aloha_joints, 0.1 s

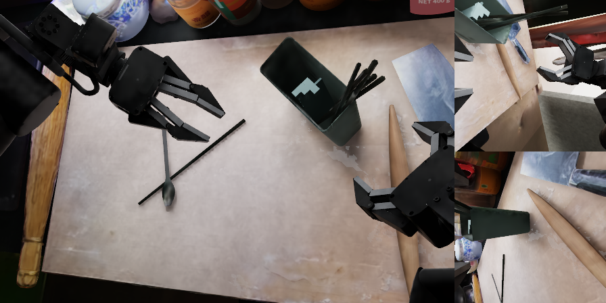R joints 39 -15 1 -148 -162 -47 -47, 281 -156 174, 54 54 -64, -71 70 -1, 81. L joints -23 43 -42 -101 15 8 -79, 320 67 204, -38 -76 -52, -91 41 6, 30. Camera 144 -195 735, 23 39 -89, 9 -92 -37
[-0.401, 0.748, -0.737, -1.771, 0.257, 0.147, -1.378, 0.28, 0.678, -0.265, 0.012, -2.577, -2.835, -0.815, -0.816, 0.76]

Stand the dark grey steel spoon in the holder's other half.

[-0.434, 0.796, -0.783, -1.773, 0.172, 0.074, -1.456, 0.33, 0.678, -0.265, 0.012, -2.577, -2.835, -0.815, -0.816, 0.77]
